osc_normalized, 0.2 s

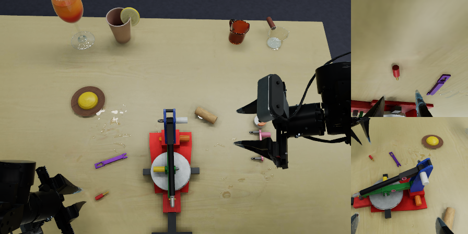R 377 -142 228, 12 86 -49, 98 -18 -8, 69. L 275 210 61, 28 -39 -88, 86 51 5, 30. Camera 158 -11 746, 42 0 -91, -1 -100 0

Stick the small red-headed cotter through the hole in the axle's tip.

[0.000, 0.000, 0.000, 0.000, 0.000, 0.000, -0.59, 0.000, -0.005, -0.001, -0.008, 0.000, -0.007, 0.36]
